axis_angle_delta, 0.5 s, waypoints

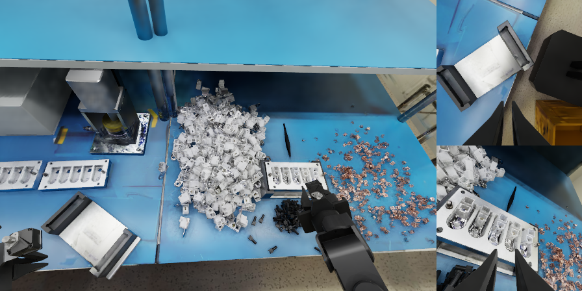R 575 -343 83, 86 -10 -49, 16 -87 46, 20. L 452 205 133, 11 -32 -94, -94 -34 0, 9. Camera 432 -68 553, 50 -10 -86, -7 -99 8

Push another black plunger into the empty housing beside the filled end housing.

right position: -2.3 2.5 0.6; rotation: -0.71 0.53 0.46 19.6; gripper: 2.0
left position: 0.0 0.0 0.0; rotation: 0.65 0.02 0.76 0.1
